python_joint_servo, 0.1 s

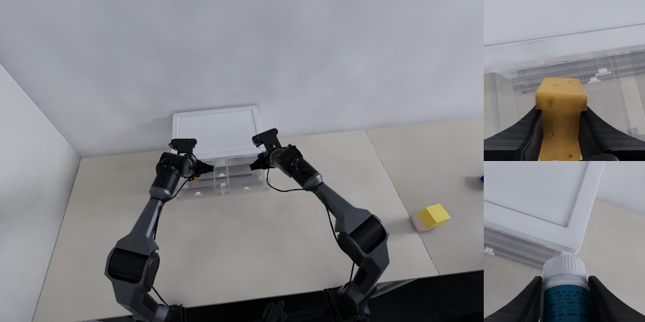R joints 24 102 -97 -15 53 17, 434 -89 270, 61 12 -78, 29 -95 8, 34. L joints -23 98 -92 5 60 -10, 422 168 262, 49 -8 -87, -17 -99 0, 24. Camera -109 37 1043, 57 -4 -82, -10 -99 -2
right.servo_j([0.415, 1.779, -1.691, -0.262, 0.930, 0.300])
right.gripper.move(0.034)
left.servo_j([-0.397, 1.714, -1.614, 0.091, 1.039, -0.183])
left.gripper.move(0.024)

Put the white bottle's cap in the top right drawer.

right.servo_j([0.489, 1.879, -1.877, -0.279, 1.050, 0.418])
right.gripper.move(0.030)
left.gripper.move(0.020)
